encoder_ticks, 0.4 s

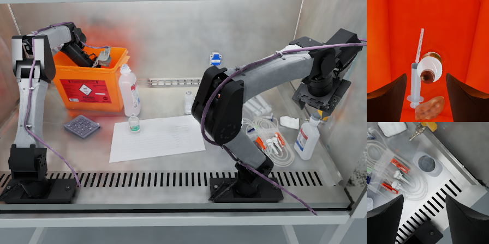R joints -63 54 61 -57 -12 -14, 129 -502 219, 46 -46 -76, -71 -71 0, 58. L joints -1 136 126 -74 31 93, 485 242 88, 7 -52 -85, -99 6 -12, 54. Camera -472 -128 681, 76 0 -64, 0 -100 -1
1332,2666,2738,1401,1914,1893,58,2036,3601,3479,1205,2403,3102,54

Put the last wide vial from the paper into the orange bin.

1332,2666,2738,1401,1914,1893,58,1999,3558,3675,1117,2426,3060,55
